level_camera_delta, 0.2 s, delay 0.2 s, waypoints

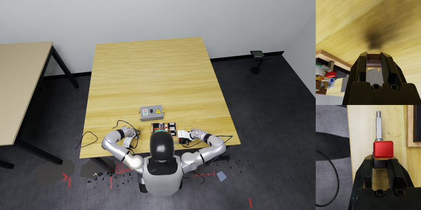R 149 1151 411, -56 83 -2, -3 1 100, 18. L -163 1145 474, 20 91 37, -85 -2 52, 20. Camera 1181, -1 85 53, 100 1 0

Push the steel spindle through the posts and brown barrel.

R522482527501500501485 L526478496510498499488
